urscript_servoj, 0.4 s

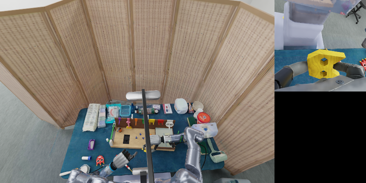R joints 68 -79 -20 -69 -118 87 39, 254 -53 202, -63 40 -66, 16 90 39, 43, tips -13 95 124, -23 136 135, -28 81 85, -45 82 78, -63 85 73. L joints -18 -98 -4 -75 143 102 37, 215 60 258, 43 -81 -40, -4 -46 89, 81, tips -1 75 139, 11 148 149, 16 84 79, 34 90 74, 51 88 66. Camera -105 22 1252, 69 -2 -73, -5 -100 -2
servoj([1.1803, -1.3750, -0.3510, -1.1985, -2.0615, 1.5268, 0.6834]) # right
rq_move(150) # right
set_thumb([-0.013, 0.095, 0.124]) # right
set_index([-0.023, 0.136, 0.135]) # right
set_middle([-0.028, 0.081, 0.085]) # right
set_ring([-0.045, 0.082, 0.078]) # right
set_little([-0.063, 0.085, 0.073]) # right
servoj([-0.3190, -1.7116, -0.0721, -1.3084, 2.4955, 1.7865, 0.6436]) # left
rq_move(55) # left
set_thumb([-0.001, 0.075, 0.139]) # left
set_index([0.011, 0.148, 0.149]) # left
set_middle([0.016, 0.084, 0.079]) # left
set_ring([0.034, 0.090, 0.074]) # left
set_little([0.051, 0.088, 0.066]) # left

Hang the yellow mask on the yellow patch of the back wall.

servoj([1.1424, -1.4809, -0.3287, -1.0617, -2.0395, 1.6267, 0.8588]) # right
rq_move(255) # right
set_thumb([-0.013, 0.095, 0.125]) # right
set_index([-0.023, 0.135, 0.135]) # right
servoj([-0.4229, -1.7618, -0.1154, -1.2450, 2.5376, 1.7667, 0.6694]) # left
rq_move(61) # left
